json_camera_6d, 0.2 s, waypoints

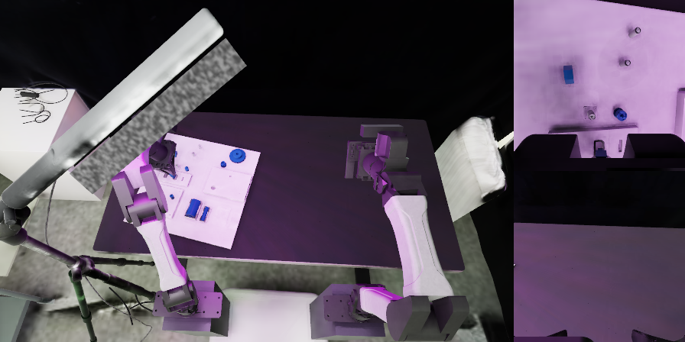R 295 -8 873, 2 -33 94, 100 0 -2, 73. L -303 8 1098, 28 29 92, 95 8 -31, 9. Camera 998, -2 -50 -87
{"right": {"position": [0.295, -0.008, 0.873], "rotation": [-0.008, -0.944, -0.329, 1.000, -0.003, -0.017], "gripper": 0.073}, "left": {"position": [-0.303, 0.008, 1.098], "rotation": [0.164, -0.955, 0.248, 0.946, 0.081, -0.313], "gripper": 0.009}}

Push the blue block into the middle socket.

{"right": {"position": [0.296, -0.008, 0.874], "rotation": [-0.008, -0.945, -0.327, 1.000, -0.002, -0.017], "gripper": 0.073}, "left": {"position": [-0.302, 0.013, 1.106], "rotation": [0.164, -0.954, 0.253, 0.946, 0.080, -0.313], "gripper": 0.000}}
